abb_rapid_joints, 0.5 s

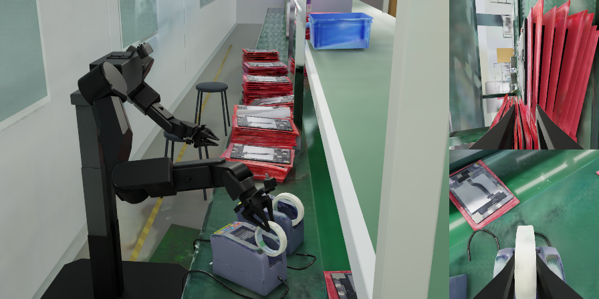R joints -34 42 21 -73 -40 -38 54, 550 -533 185, 58 -42 -70, -58 -81 0, 20. L joints -31 -55 -13 100 -44 23 1, 309 350 114, 92 -34 -19, -19 4 -98, 23. Camera 544 -1771 857, -9 94 -34, 100 9 0
T_ROB_R: MoveAbsJ [-34.4,41.8,21.0,-73.3,-39.9,-38.0,54.1], vmax, fine, tool0;
T_ROB_R: g_MoveTo 20.2;
T_ROB_L: MoveAbsJ [-31.0,-55.2,-13.2,100.0,-44.3,23.4,1.5], vmax, fine, tool0;
T_ROB_L: g_MoveTo 23.2;

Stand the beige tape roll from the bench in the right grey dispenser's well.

T_ROB_R: MoveAbsJ [-33.3,41.7,20.5,-73.1,-40.5,-37.7,53.6], vmax, fine, tool0;
T_ROB_R: g_MoveTo 13.4;
T_ROB_L: g_MoveTo 24.5;
